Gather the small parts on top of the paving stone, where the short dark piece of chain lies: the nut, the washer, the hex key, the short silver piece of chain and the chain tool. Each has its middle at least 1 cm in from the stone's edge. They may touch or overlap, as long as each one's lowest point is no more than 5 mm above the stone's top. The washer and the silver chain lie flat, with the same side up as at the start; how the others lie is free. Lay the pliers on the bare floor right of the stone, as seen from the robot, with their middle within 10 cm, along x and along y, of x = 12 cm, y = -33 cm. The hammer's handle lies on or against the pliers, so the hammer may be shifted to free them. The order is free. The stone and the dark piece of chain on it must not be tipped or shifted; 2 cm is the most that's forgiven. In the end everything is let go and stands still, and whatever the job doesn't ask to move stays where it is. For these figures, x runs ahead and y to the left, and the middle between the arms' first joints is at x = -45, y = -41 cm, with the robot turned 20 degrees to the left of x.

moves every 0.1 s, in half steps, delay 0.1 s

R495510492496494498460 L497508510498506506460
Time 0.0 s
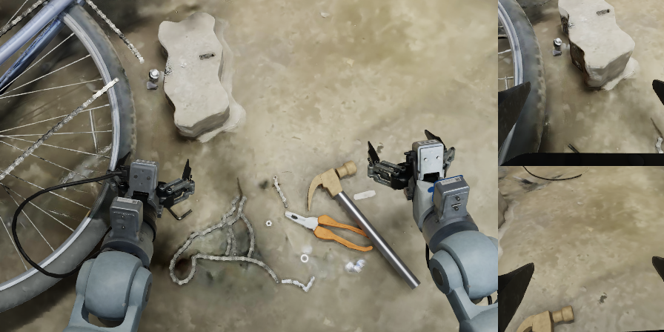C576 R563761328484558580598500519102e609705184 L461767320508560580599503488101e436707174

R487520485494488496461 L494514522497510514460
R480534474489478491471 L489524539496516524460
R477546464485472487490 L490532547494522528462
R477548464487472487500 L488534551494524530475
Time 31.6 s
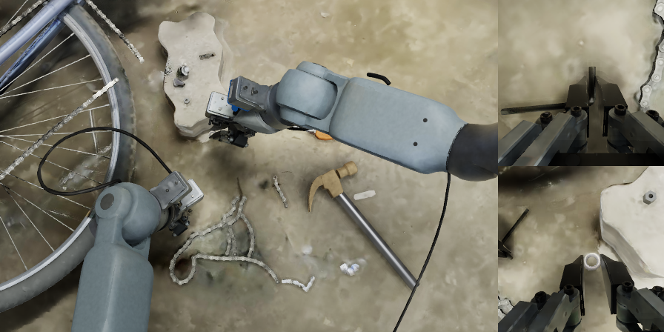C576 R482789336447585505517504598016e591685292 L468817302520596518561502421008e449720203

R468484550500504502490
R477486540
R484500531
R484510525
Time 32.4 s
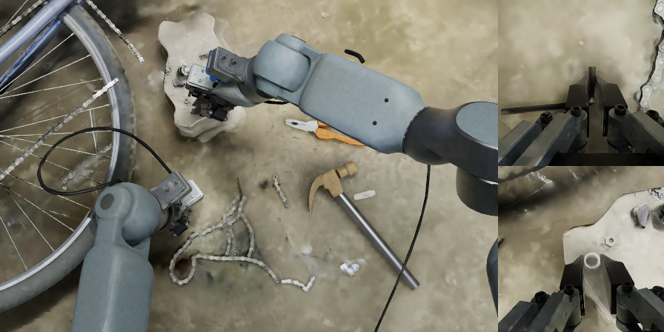C576 R473789347447584506520505598016e577685295 L468817302520596518562502421008e449720203

R496512504
R502514504
R502510504
R500506500500500500514
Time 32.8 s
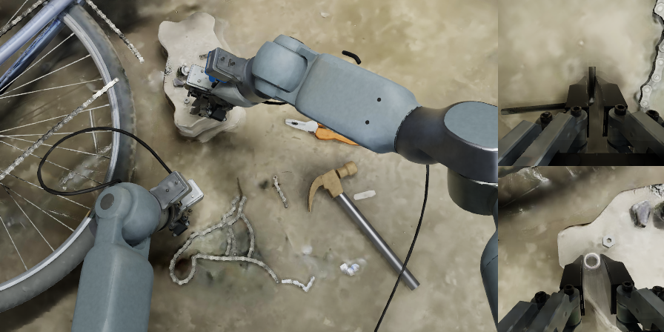C576 R473792348447584507520505598016e574685295 L468817302520596518562502421008e449720203

R500500500500500500509
R498498500502500500506
hold
hold
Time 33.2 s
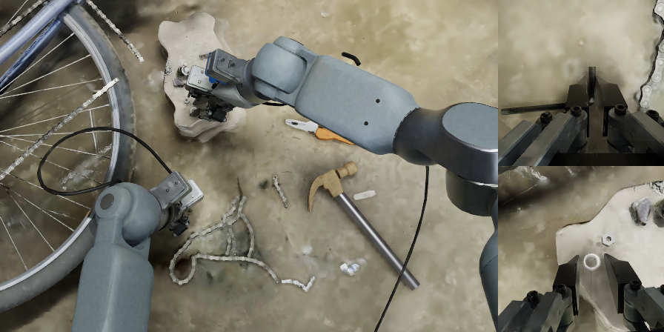C576 R473793348447584507521505598024e574685295 L468817302520596518562502421008e449720203

hold
hold
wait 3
R504478496
R507456490
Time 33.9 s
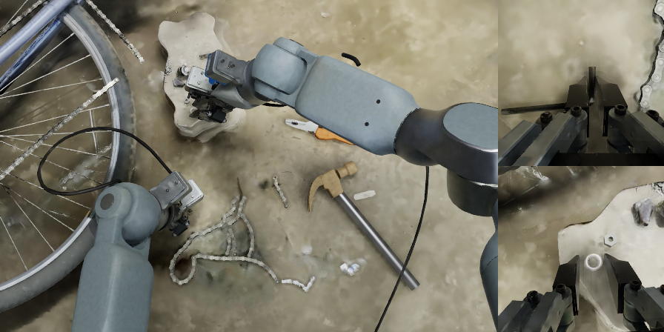C576 R473792347447584507521505598024e575685294 L468817302520596518562502421008e449720203

R514460471500500502495
R522478450500502502495
R531502436498504500500
R527508432
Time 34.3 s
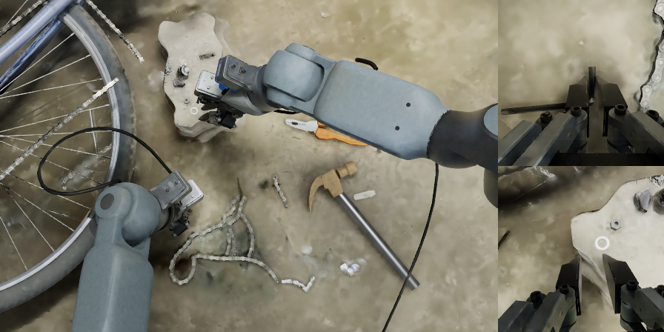C576 R479787342448585509523504597020e587684294 L468817302520596518562502421008e449720203

R527512434500502500500
R531514436
R529514432498504500500e547498484 L500476500
R531514434e543494485 L502452504
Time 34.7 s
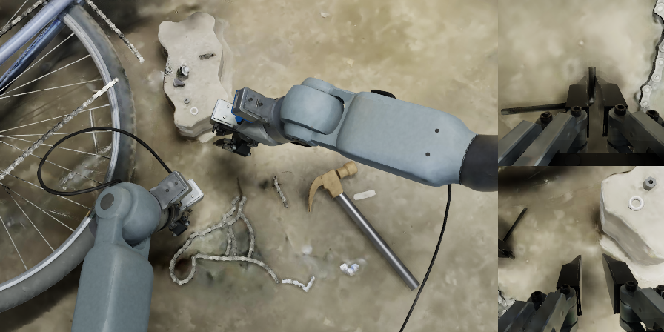C576 R486790330448585511526503597020e598686289 L468816301520596517562501421008e448720203

R528512444500500500500 L506432523502506500493
R522510454500502500500 L511426533502512500493
R519510457 L513424541502514502493
R513508467e512490501 L510446531502510502493
